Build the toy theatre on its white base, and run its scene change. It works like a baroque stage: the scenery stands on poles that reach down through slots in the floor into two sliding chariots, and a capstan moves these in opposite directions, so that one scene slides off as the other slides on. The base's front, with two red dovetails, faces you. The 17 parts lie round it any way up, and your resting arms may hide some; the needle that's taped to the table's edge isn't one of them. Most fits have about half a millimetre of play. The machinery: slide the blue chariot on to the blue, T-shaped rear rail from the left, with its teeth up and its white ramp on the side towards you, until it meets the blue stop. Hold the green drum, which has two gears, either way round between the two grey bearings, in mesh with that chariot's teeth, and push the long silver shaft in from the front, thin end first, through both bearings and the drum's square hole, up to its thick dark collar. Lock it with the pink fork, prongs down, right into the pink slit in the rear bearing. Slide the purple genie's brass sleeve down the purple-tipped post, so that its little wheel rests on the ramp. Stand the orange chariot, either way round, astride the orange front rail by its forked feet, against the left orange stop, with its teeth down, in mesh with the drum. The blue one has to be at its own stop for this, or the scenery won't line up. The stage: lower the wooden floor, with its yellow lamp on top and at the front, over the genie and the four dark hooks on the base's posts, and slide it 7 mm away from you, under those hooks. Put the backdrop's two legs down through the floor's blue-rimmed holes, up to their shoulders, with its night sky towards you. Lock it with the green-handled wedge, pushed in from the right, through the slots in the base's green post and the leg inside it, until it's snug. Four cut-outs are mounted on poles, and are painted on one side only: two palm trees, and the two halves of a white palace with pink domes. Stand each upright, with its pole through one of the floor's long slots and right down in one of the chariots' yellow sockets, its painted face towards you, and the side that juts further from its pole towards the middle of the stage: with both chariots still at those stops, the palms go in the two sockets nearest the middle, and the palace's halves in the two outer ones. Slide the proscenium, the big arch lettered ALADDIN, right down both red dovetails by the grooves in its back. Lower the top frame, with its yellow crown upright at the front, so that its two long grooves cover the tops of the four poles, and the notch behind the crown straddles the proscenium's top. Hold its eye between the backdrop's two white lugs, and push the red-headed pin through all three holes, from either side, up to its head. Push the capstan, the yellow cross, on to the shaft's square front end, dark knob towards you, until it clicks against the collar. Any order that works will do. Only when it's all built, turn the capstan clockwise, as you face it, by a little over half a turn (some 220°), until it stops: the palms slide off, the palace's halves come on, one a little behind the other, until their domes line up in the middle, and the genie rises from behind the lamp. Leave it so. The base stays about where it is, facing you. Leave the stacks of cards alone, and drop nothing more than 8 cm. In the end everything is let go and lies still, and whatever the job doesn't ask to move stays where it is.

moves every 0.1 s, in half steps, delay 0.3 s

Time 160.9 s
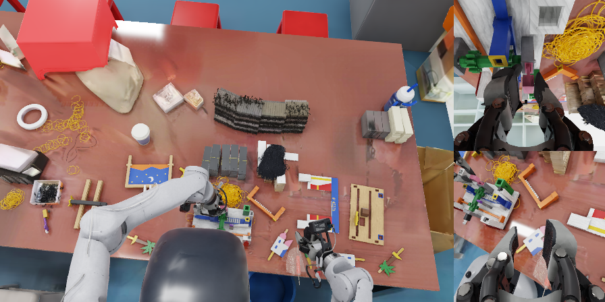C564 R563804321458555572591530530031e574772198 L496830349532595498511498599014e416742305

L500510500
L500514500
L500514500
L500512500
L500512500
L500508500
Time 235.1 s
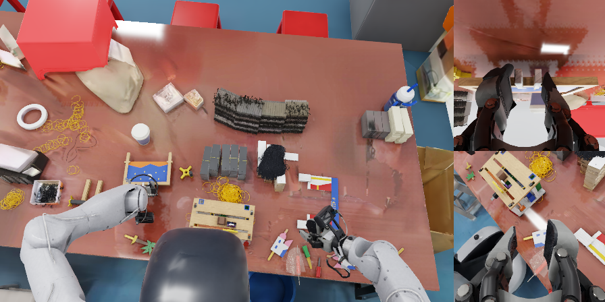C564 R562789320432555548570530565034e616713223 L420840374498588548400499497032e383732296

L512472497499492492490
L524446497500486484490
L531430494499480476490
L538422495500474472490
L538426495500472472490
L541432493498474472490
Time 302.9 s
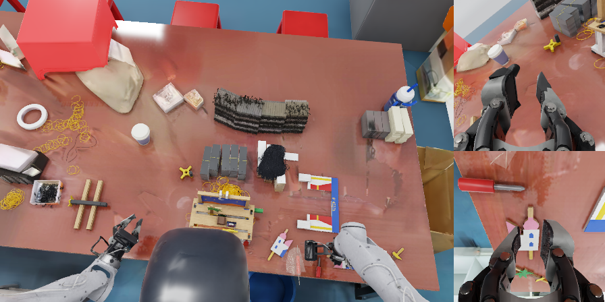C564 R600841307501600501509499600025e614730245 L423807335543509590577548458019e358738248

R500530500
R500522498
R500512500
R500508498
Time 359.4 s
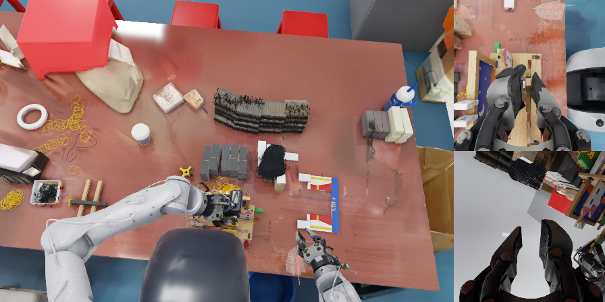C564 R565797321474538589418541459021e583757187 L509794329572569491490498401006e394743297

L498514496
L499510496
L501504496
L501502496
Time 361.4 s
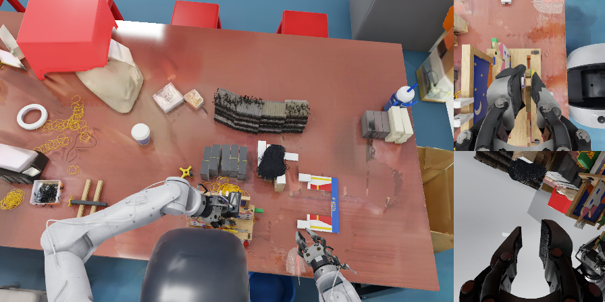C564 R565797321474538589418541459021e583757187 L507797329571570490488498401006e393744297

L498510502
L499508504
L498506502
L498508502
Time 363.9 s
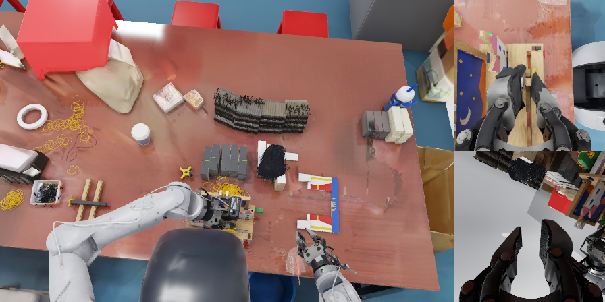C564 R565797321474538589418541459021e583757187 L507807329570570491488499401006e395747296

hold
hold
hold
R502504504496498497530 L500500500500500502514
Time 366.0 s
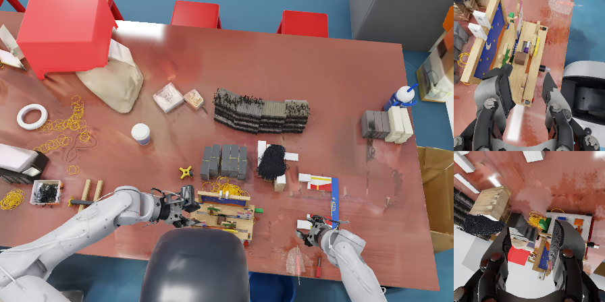C564 R571816329475584547454533417049e606753223 L476791331582557506513491401035e367737276

R513526521482488486500 L430492503492478487500
R511530521482488486500 L428492501492478485500
R503530520484490488500e487506560 L430496503492480487500
R503530520484488488500e490498564 L430500503493478489500
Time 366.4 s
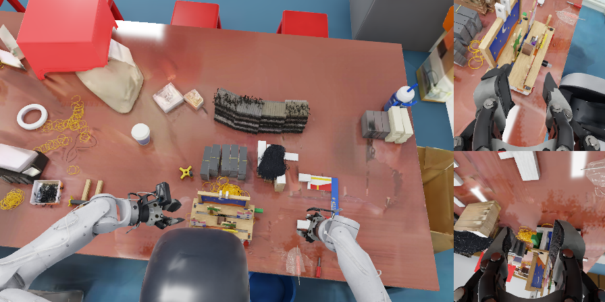C564 R574822331480592533465525410049e606754234 L463789332586548516527485405036e360731265

R510532519482486484500 L426500503492476487500
R508530519482488486500 L430504503493478489500
R500528518485490490500 L438508502493482491500
R506524515489492489500 L450508500495484491500
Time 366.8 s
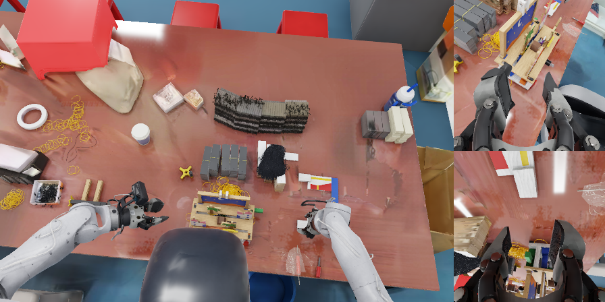C564 R576829334487597519476516404049e603755246 L449787333588540527538477411036e355723257

R508518513491494491500 L456508502495486493500
R503516510491494493500 L466506500495490495500
R503512510493494495500 L472504502498492496500
R501508508495496495500 L480504501498494496500
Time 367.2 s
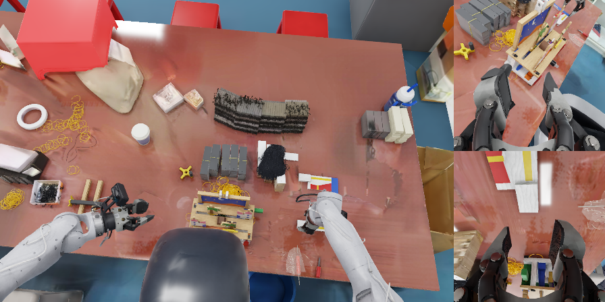C564 R577835336494599508483507402049e601753256 L438787334586534537547470417036e354718253

R503506506498498496500 L484504500498496496500
R501508504498498496500 L484502502498496498500
R502510504496498497500e499482522 L484504502498494498500
R501508504496496497500e497478525 L484502502499494496500
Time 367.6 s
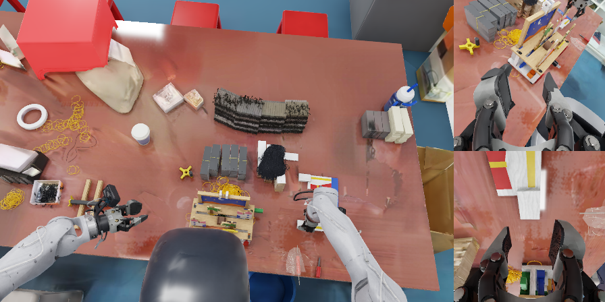C564 R578837337497600504486503401049e600750262 L433788334586532540550467420036e353717252

R505506507498496496500 L484504500498494498500
R503504506 L488504500
L494502501
Re499490510
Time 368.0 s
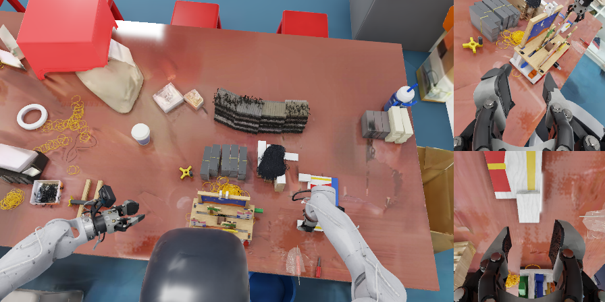C564 R578839338499600501488501401049e599748266 L430788334585530543552465422036e353716251

Re499490510
R504498501
R504500501
hold
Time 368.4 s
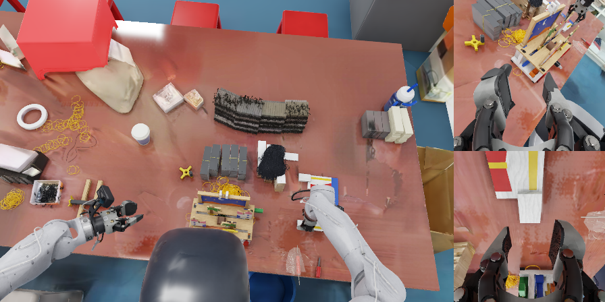C564 R577840338499600501489500401049e599747267 L429789334585531544553465422036e353716251

hold
R502510502
R502518502
R496534501498500498500
R494546501e483502522
R494546499e485498522
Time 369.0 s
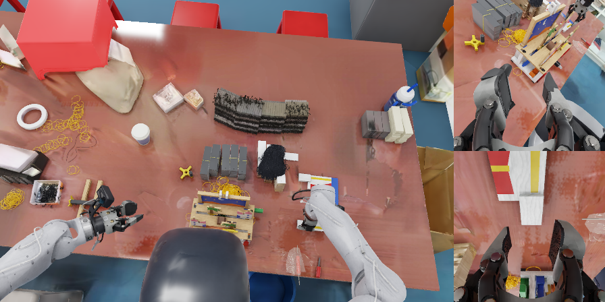C564 R578840338499600501489501401049e599747268 L429789334584531544553465423036e353716251

R502534500
R502520502
R498512500
R498508500
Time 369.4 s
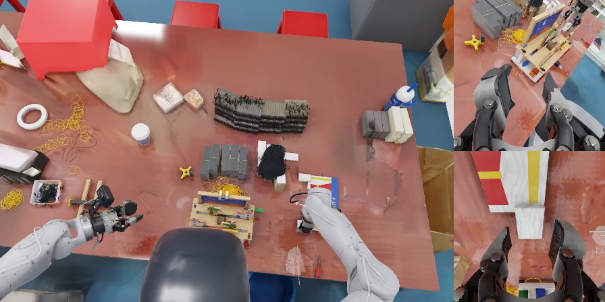C564 R577848338499600500489500401049e596747270 L429789334584531544553465423036e353716251

R498504500e500482514
R498502500500500500460e500482514
R502500502500500498460
R502500502500500498461
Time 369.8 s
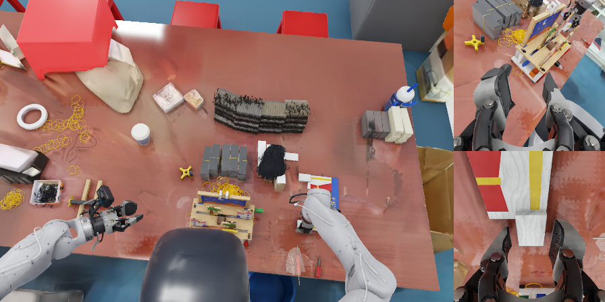C564 R578850338499600500488500401049e595748271 L429789334584531544553465423036e353716251

R500502500500500500468
R500502500500500500468
R500502500500500500468
R500488500
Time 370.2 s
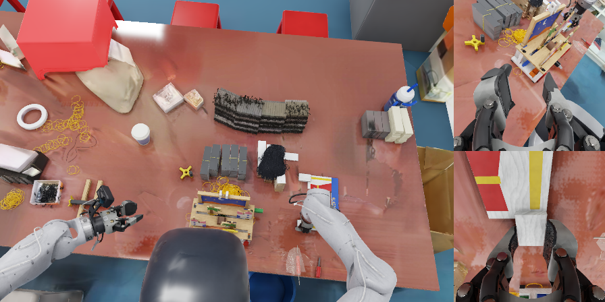C564 R578850338500600500488500401032e595746273 L429789334584531544553465423036e353716251

R500476500
R502458502
R502446504
R503462506e514470500
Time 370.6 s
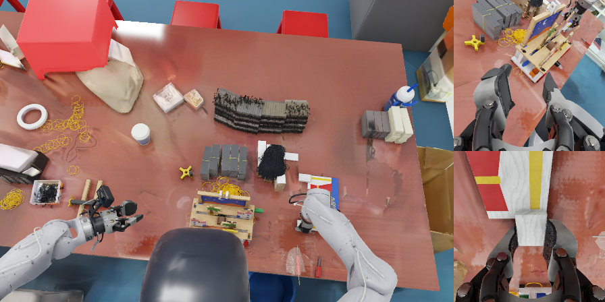C564 R577850338500600500488500401032e595746273 L429789334584531544553465423036e353716251

R501484506e507480505
R502496502
hold
hold
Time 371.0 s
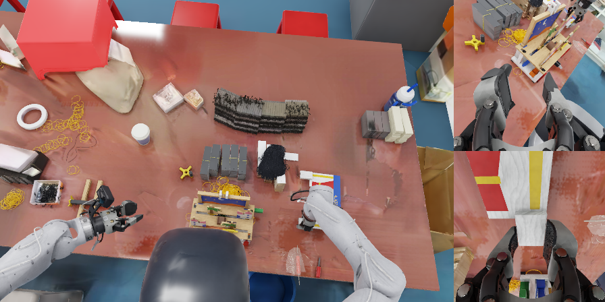C564 R578842338499600500488500401032e599741272 L429789334584531544553465423036e353716251

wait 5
R512490498503498496490
R524478497507494493490
R538458497513488488490
R546446496518484484490
R532460498513490488490
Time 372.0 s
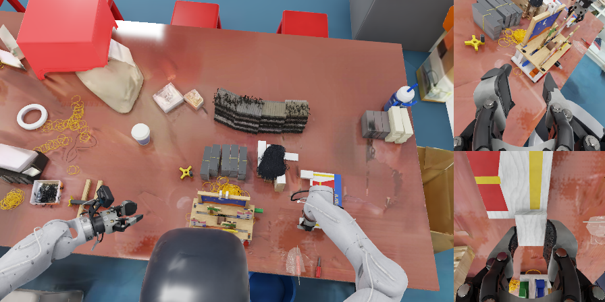C564 R579841338501600502490502401032e600739271 L429789334584531544553465423036e353716251

R526460495514488486490e525464473
R526448497520480481490e530460464
R524438497524476479490
R520440497526478479490
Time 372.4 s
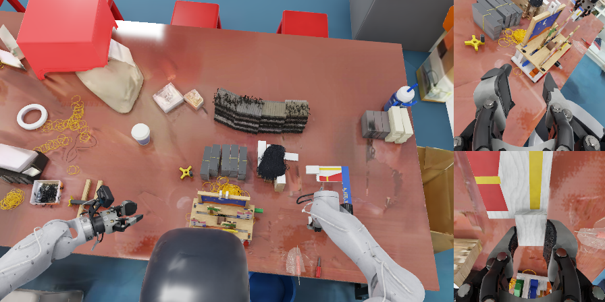C564 R586832338510599512499512401032e606734264 L429789334584531544553465423036e353716251

R511446495524480479490
R509448495524480479490
R502450498524478479490
R498452496524478479490
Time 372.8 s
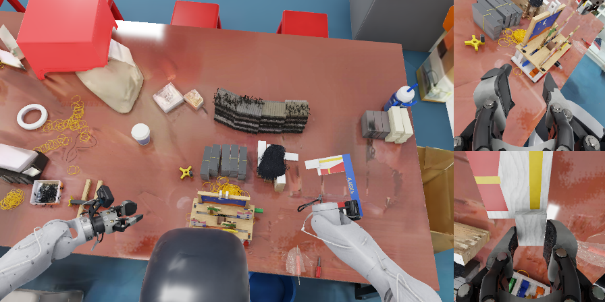C564 R590821338522592531518528406032e611729256 L429789334584531544553465423036e353716251

R492454497524478479490
R488456498522478479490
R481460496522478479490
R477462497524480479490
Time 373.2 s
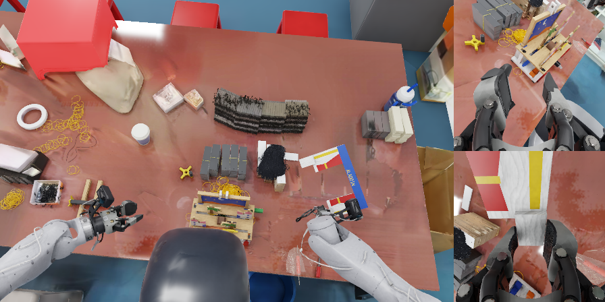C564 R591810339530581551537539416032e614726248 L429789334584531544553465423036e353716251

R471466496522480479490
R468468498521478477490
R462468499521478477490
R457472497522478479490
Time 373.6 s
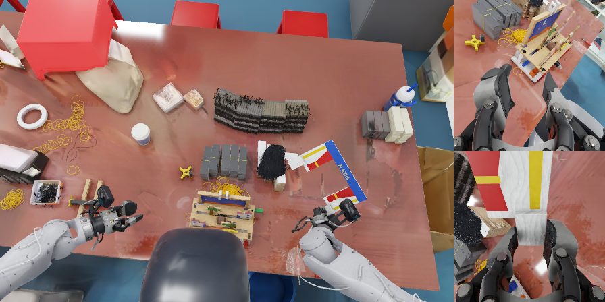C564 R588802339532567566554545428032e615725244 L429789334584531544553465423036e353716251

R452474500522476479490
R448476501522478479490
R442478501522478479490 L510488499502502502490
R434480502522476479490 L520474499503506506490
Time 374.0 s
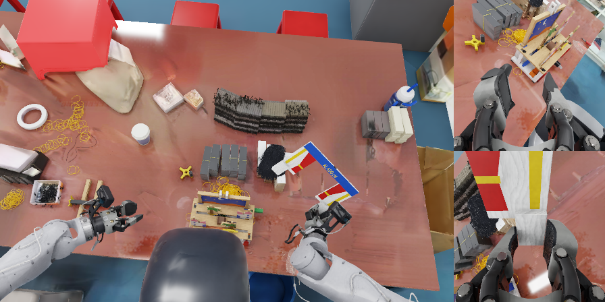C564 R580793340530547583573545448032e615726243 L429789334584531544553465423036e353716251

R437486500518480482490 L538452499507510509494
R444490501516482484490 L549440502510512513500
R450492502514484486490 L550440500507512511500
R452492504514486486490 L550440500510512513500
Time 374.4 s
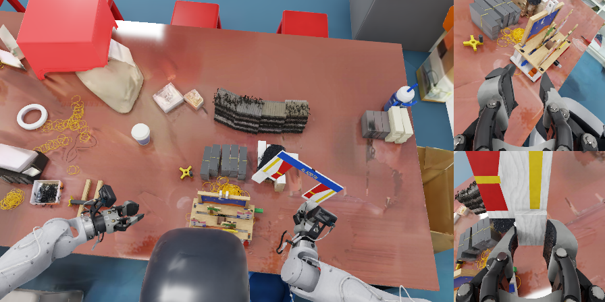C564 R569787340523528593586539467032e614729247 L431786334584534542552468421027e353714251

R448492505514486484490 L552442497510512515500
R444492503514484484490 L558438497510514515500
R462498501509490491490e491522509 L540458499507510509500
R462498503509490491490e489526507 L542456501507510509500
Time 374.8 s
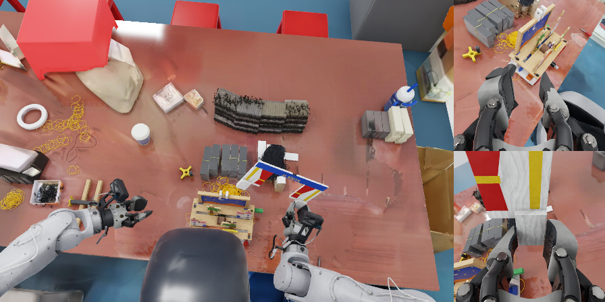C564 R559784341515515598593533481032e612733252 L440776334583541537549477416027e353711250

R452496504513488488490 L548456498508512513500
R440494506514486486490 L562438498512516513500
R458498503509490491490 L542458499509510509500
R454498502509490491490 L544458498509510509500
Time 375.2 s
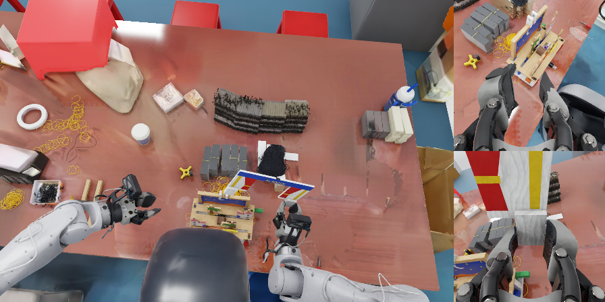C564 R552782341509507599596527490032e610737255 L447770333581547534546484413027e353711251

R442496503512488486490 L552458497508512515500
R428496505514484486490e472536522 L566444496510516515500
R452500504509490493490e483530506 L546458498509512509500
R458504503507494493490 L546460498509512509500
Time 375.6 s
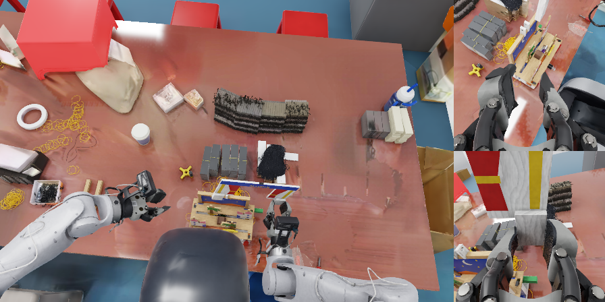C564 R541781342500497600598518500032e606741260 L457761333579554530539493408027e354716256

R442502505511490489490 L554462497510514517500
R430502505513488490490 L566450498512516517500e547542583
R454502504507492493490e479526511 L544464500507510509500e533528554
R470502502503496496490e488520500 L538470501507508505500
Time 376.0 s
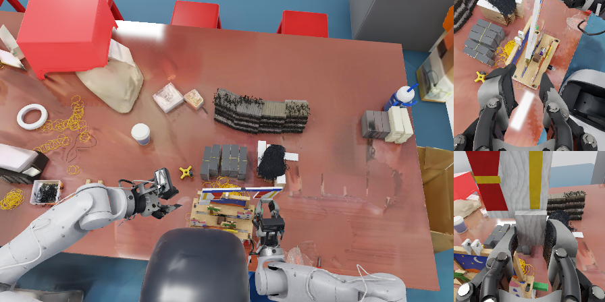C564 R531780343492490599599511509032e602746263 L466754333575561526532502405027e358722266

R482502502 L534478502507508509500
R480502501502498498490 L540476497507510509500
R482500500 L532480500505508509500
R486502502504498498490 L526484501505508507500
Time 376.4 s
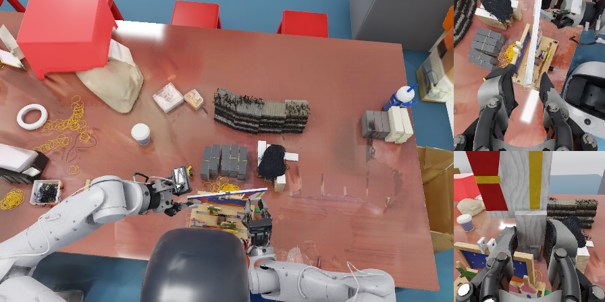C564 R523781344487485598599506514032e598750266 L474749332571566524525508404027e364727277

R488502502 L520488501504506503500
R494502499e499510490 L516490500504504503500
R496500499e502510488 L514492500502504504500
L514492500502504504500
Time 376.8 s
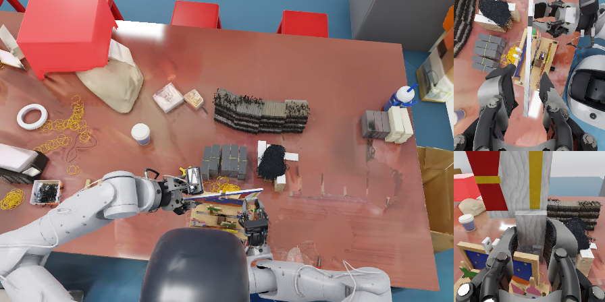C564 R520781344486484598599504515032e596751267 L481745332568569522519513403027e371727286

L514494500502502504500
L514494500502504504500
L510496501
L504496499
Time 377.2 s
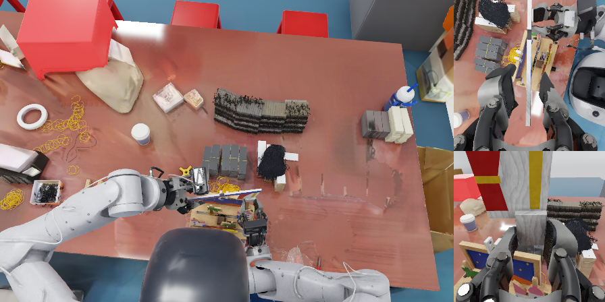C564 R519781344486484598599504515032e596753266 L483744332567571522516515402027e374727289

hold
hold
hold
L513512504
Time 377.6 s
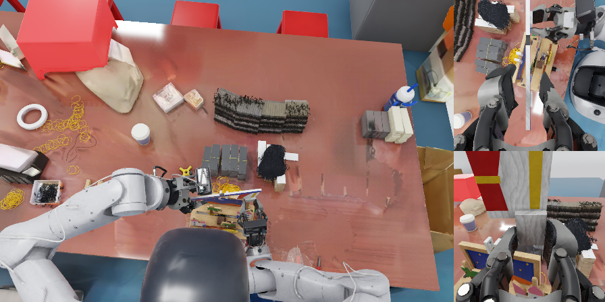C564 R519781344486484598599504515032e596753266 L485743332566572521514516402027e376727291

L521522507
L519522506
L517520506
L515518506
L515518504
L508510503
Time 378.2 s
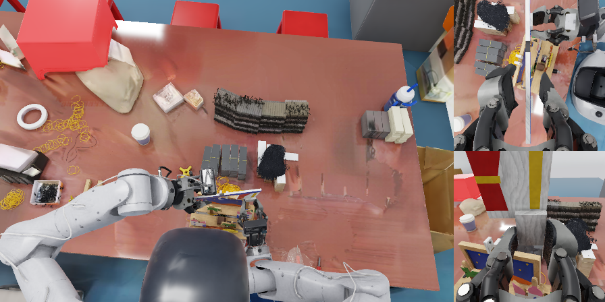C564 R519781344486484598599504515032e596753266 L488746333566572522514516402027e378728293

L506510503e502494504
L508510503e502494504
L507512505
L509510505
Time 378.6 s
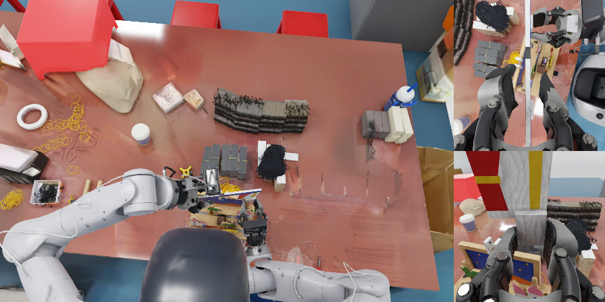C564 R519781344486484598599504515032e596753266 L490749334566572521514516402027e379729294

L508508503
L506506501
L502504502
L500502502500500500473
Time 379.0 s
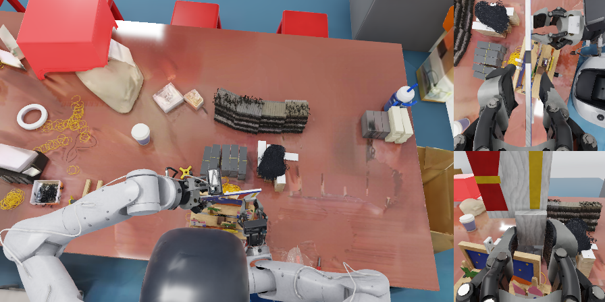C564 R519781344486484598599504515032e596753266 L492750334566572521514516402027e380729294

L500502502500500500474
L500502500500500500485
L502502500500500500495
L502502500500500500495
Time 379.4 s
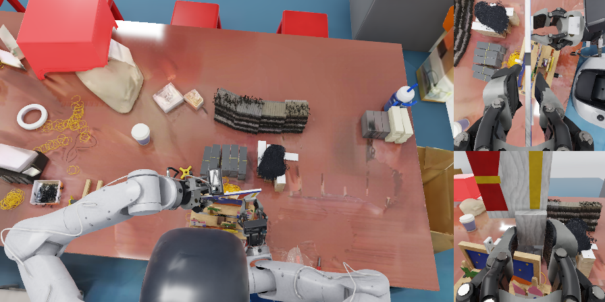C564 R519781344486484598599504515032e596753266 L492751335566572521514516402015e380729295

L500502500500500500495
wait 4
R500500500500500500514
R500500500500500500512
R500500500500498500511
hold
hold
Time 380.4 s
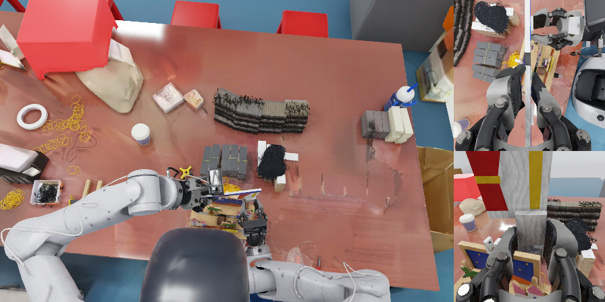C564 R519781344486484598599504515036e596753266 L492751335566572521514516402006e380729295

hold
hold
R501502492
R502502486
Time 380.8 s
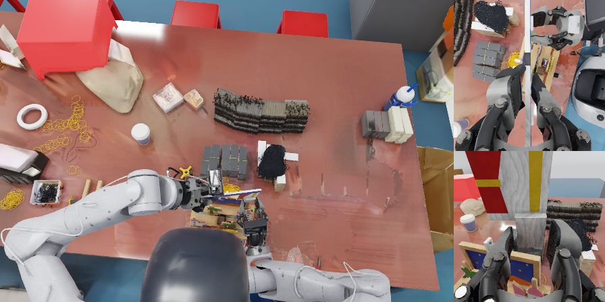C564 R519781344485483597599504516041e596753266 L492751335566572521514516402006e380729295

R506506469
R508510455
R522514447
R532514448e525504446
R526510466e520506453
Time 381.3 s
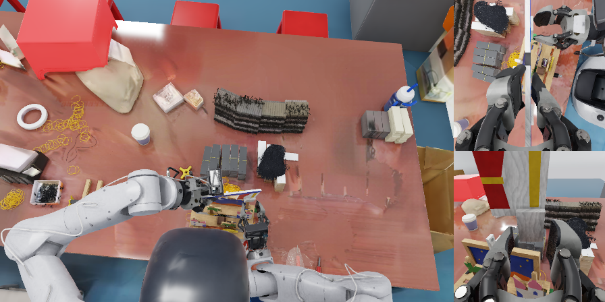C564 R520781340485483597599504516041e597753264 L492751335566572521514516402006e380729295

R531512476
R532504480
R534504480
R526504483
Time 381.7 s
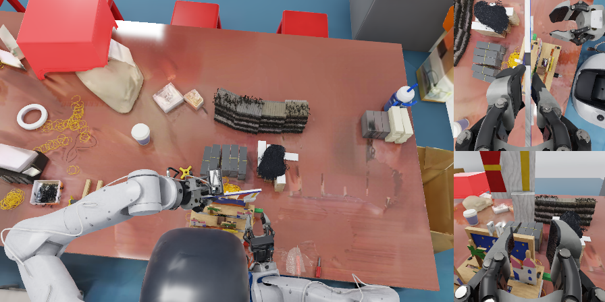C564 R524783331484483597599504516041e601753256 L492751335566572521514516402006e380729295

R522504485e512498470
R515504490e509502473
R515504492
R511502495
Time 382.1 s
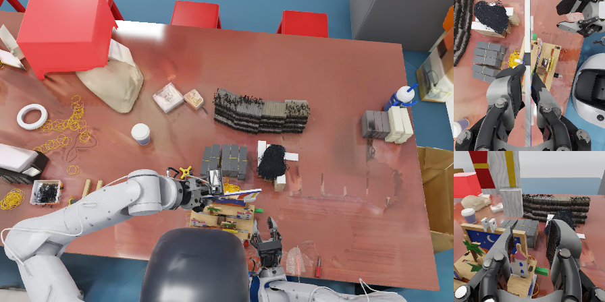C564 R530783328485483597599504516041e604751252 L492751335566572521514516402006e380729295

R513502494
R513500492
R513502492
R507502495e504502481
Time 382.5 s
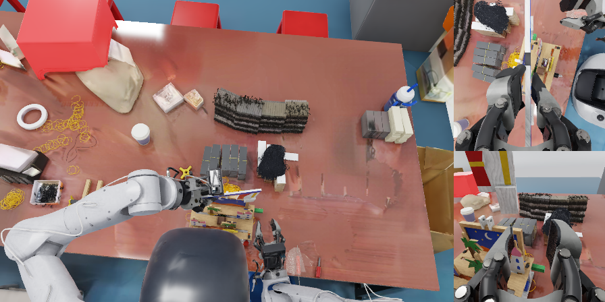C564 R532784327485484597599504516041e606750248 L492751335566572521514516402006e380729295

R504502498e500506484
R504502498
hold
hold
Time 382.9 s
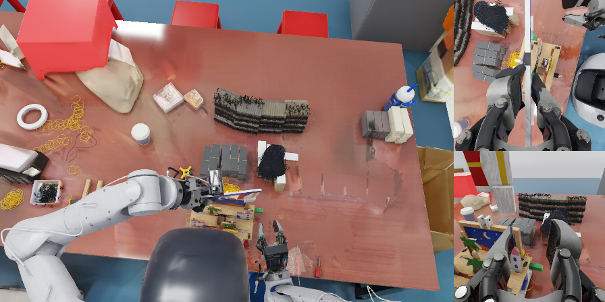C564 R534784326484483597599504516041e607749246 L492751335566572521514516402006e380729295

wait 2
R506502499496500501500 L500498484
R512504498490500499500 L498496468498504500495
R522506499482500498500 L495504444494508499495
R528508498477498497500 L491512433492510499495
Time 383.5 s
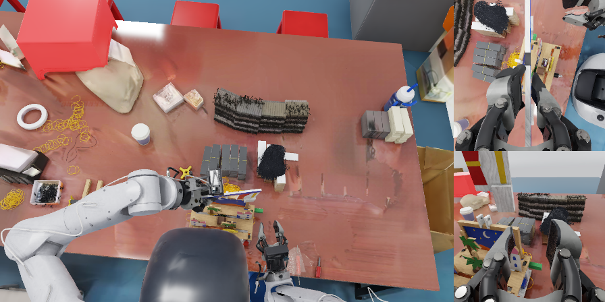C564 R534784325485484598599504516041e607749245 L492751334566572522514516402006e380729294

R530506496482498498500 L492516435494510499495
R532508496481498496500 L493532446494512497495
R534514496475498497500 L494552450490514497495
R534510496477498497500 L492558455488512500495
